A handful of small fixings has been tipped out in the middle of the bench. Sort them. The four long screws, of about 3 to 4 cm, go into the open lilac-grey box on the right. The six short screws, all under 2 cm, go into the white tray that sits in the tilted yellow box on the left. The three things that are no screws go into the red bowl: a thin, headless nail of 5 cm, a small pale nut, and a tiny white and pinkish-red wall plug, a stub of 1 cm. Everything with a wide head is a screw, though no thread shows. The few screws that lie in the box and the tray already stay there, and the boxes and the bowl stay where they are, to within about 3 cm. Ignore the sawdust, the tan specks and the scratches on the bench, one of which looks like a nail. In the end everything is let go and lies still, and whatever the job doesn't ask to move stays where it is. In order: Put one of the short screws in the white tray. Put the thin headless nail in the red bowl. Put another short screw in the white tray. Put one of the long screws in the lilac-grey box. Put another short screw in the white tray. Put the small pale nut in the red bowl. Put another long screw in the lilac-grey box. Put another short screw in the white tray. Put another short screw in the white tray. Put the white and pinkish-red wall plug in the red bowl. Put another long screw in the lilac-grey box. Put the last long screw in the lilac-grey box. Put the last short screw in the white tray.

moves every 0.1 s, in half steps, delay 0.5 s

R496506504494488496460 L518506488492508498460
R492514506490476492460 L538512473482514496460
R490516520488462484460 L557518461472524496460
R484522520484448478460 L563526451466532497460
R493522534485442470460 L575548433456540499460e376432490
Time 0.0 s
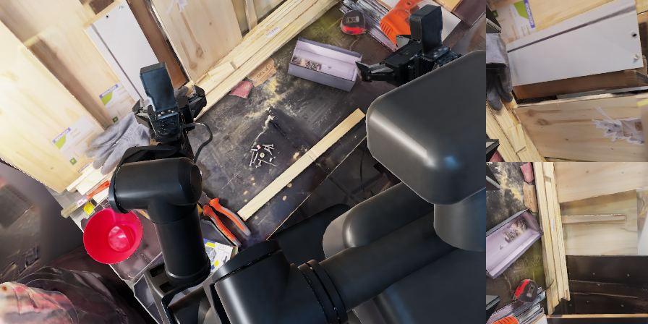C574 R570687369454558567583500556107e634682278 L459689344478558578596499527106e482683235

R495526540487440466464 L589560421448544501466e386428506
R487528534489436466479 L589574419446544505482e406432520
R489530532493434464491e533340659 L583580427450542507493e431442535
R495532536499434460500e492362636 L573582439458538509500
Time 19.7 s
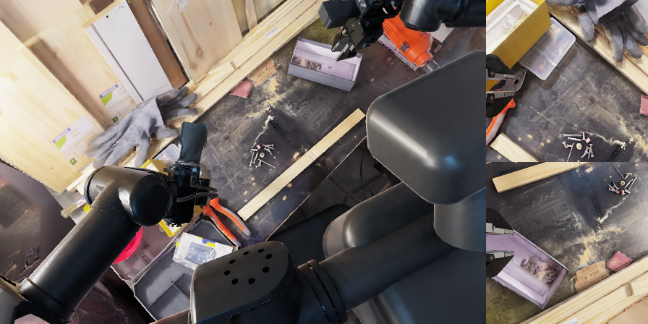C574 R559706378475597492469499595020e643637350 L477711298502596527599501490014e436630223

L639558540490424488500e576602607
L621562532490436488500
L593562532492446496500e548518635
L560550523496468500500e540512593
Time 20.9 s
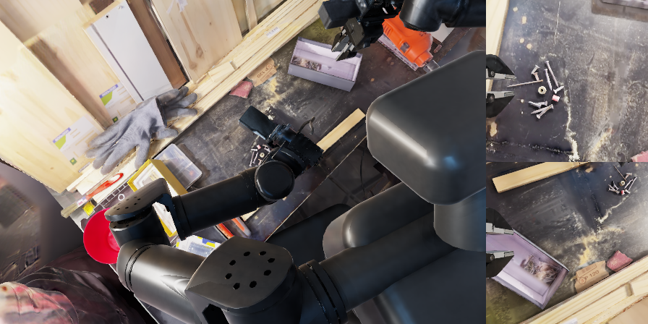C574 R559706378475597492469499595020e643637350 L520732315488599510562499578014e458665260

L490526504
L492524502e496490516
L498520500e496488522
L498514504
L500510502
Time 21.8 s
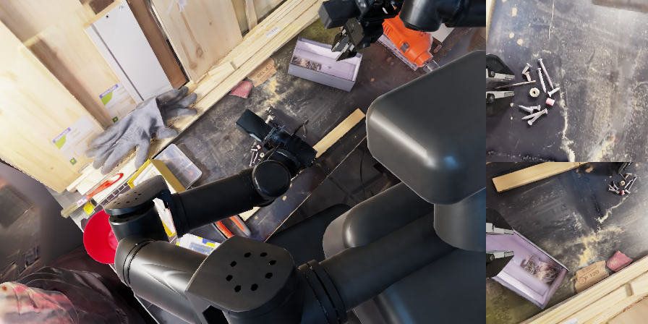C574 R559706378475597492469499595020e643637350 L518738316488599510562500578014e458663262

L500500500500500500508
L500500498500500500507
hold
hold
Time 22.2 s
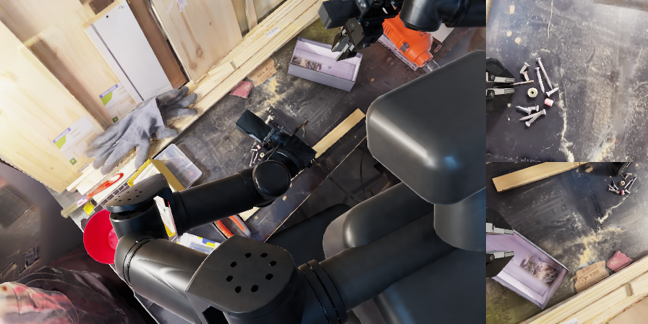C574 R559706378475597492469499595020e643637350 L518739316488599510562500578000e458663263

hold
hold
L498502500500500500493
L498502500498500500493
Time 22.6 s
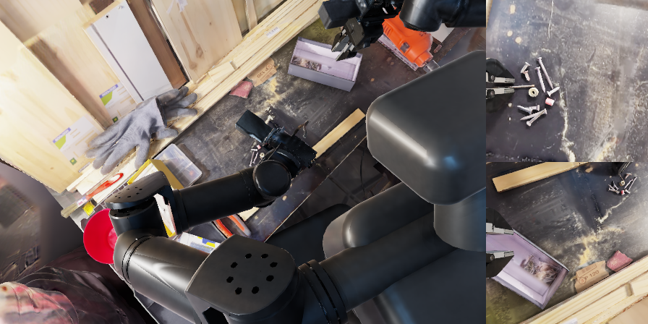C574 R559706378475597492469499595020e643637350 L518739316488599510562500578006e457662264

hold
Le498494510
Le498494510
hold
hold
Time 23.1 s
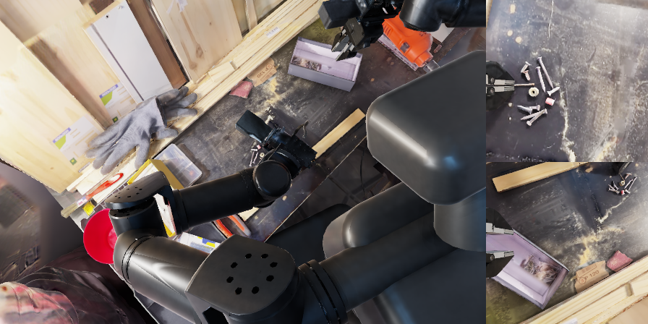C574 R559706378475597492469499595020e643637350 L518739316488599510562499578000e457662264

hold
L498488498500502500500
L496474496502506502500
L480458490504524504500
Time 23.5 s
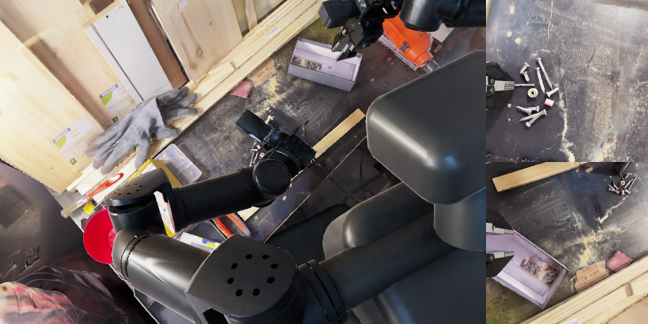C574 R559706378475597492469499595020e643637350 L518739316488599509563500578000e457661265

L466448487506540504500e444434493
L448450485510550506500e434418481
L440456481512560508500
L444468481510552508500
L454476485510540506500
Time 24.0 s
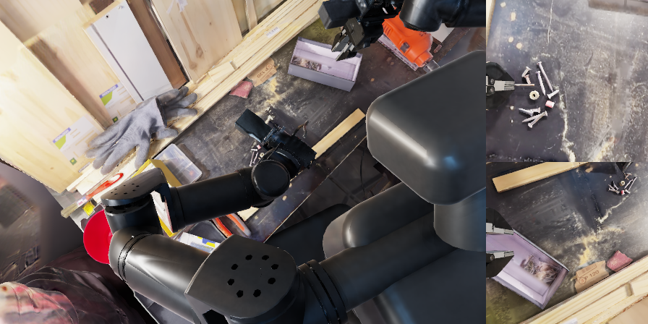C574 R559706378475597492469499595020e643637350 L516735314488599511569501573000e453657264

L470484493508528502500
L480490494504518502500
L492494500502508502500
L500496502
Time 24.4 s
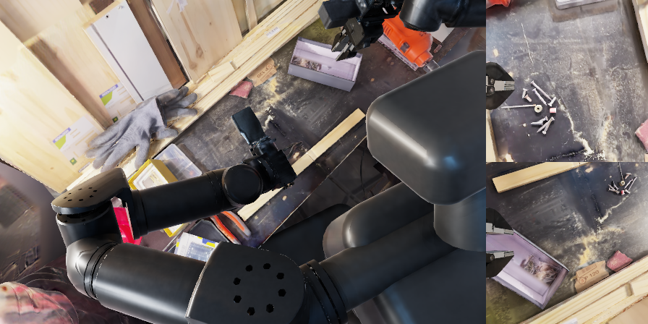C574 R559706378475597492469499595020e643637350 L506727309490597522591500541000e442644259

L502496502
hold
hold
hold
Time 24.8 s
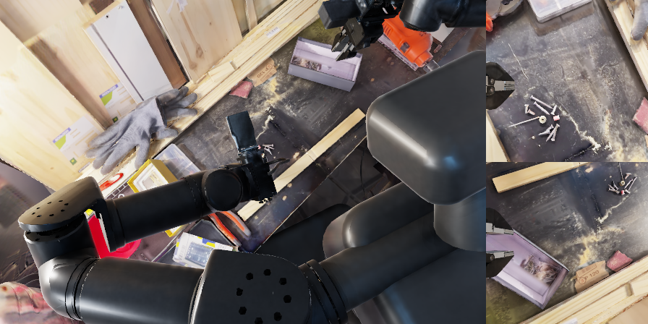C574 R559706378475597492469499595020e643637350 L501725308492596526596500528000e438638254

L518502506494492496514
L532508509486484494513
L552516515480476490510
L564520519476468488500
L560522517480472488500
L550524515484478490500
L528522508490486494500
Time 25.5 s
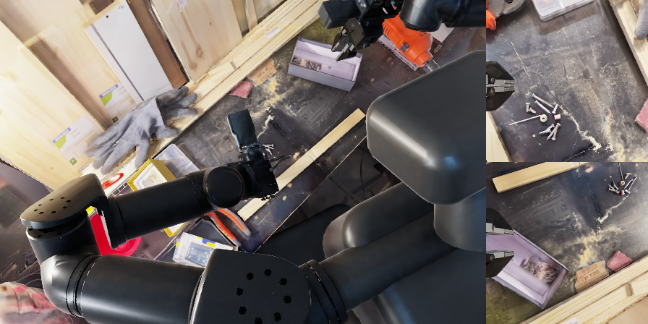C574 R559706378475597492469499595020e643637350 L505726308493598520594500534010e440640258

L516516506496494496500
L506510500
L502504502e502494510
Le500494508
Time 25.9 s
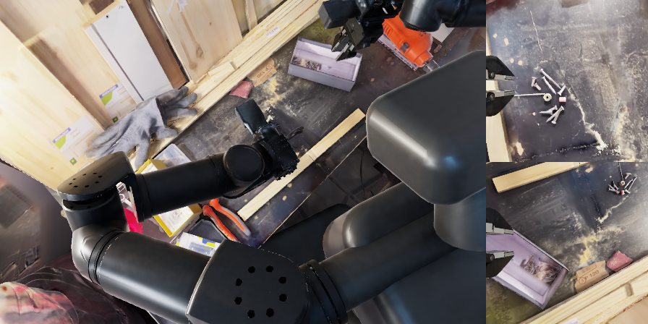C574 R559706378475597492469499595020e643637350 L516730311498600504586500552012e446646266

hold
hold
hold
L500504502
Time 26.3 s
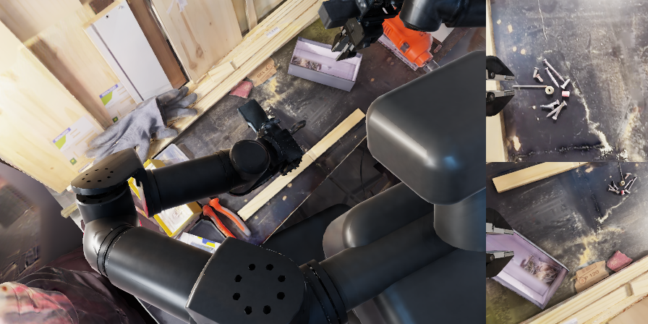C574 R559706378475597492469499595020e643637350 L518732311500600501584500554012e449648268

L498510504
L498512504
L498514504
L498514504
L498510502e502492512
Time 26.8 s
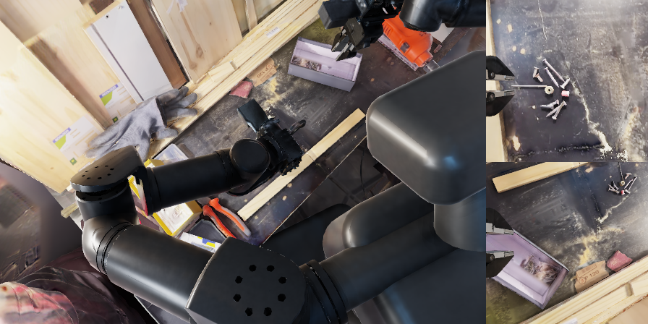C574 R559706378475597492469499595020e643637350 L518732312499600502584500554012e449648269

L498510500e502492514
L496512504
L498514502
L500514500
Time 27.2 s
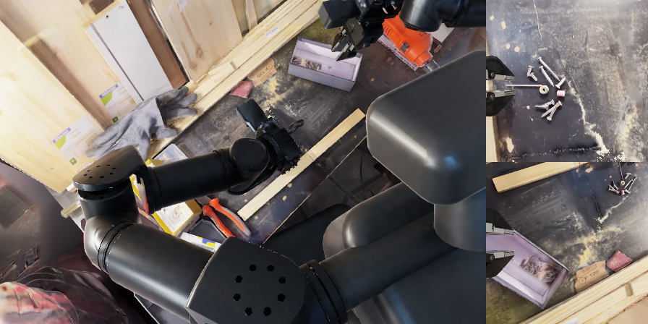C574 R559706378475597492469499595020e643637350 L517735313499600502584499554012e449648270

L500512498
L500510498
L502506498
L502504498
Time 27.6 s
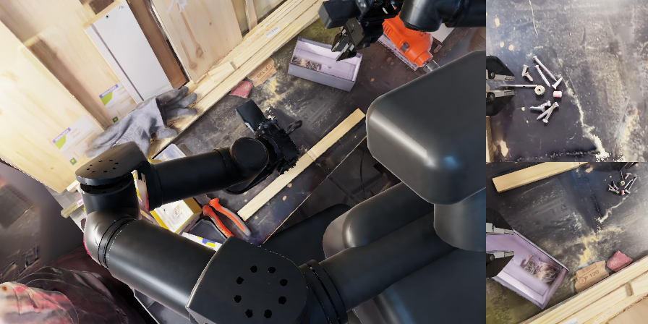C574 R559706378475597492469499595020e643637350 L516737314499600502584499554012e450647271

L500504500
L500504500
L502504498
L502504498
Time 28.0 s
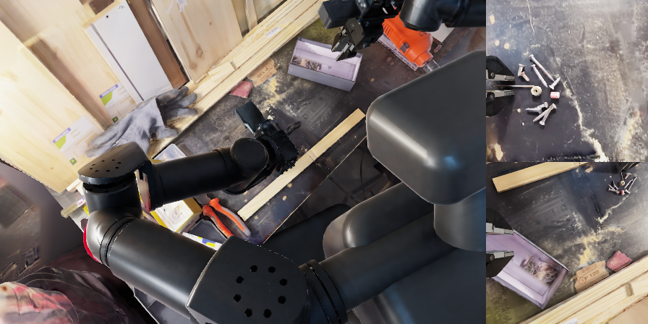C574 R559706378475597492469499595020e643637350 L516739313499600502584500554012e450648272

L502506498
L500500500
hold
hold
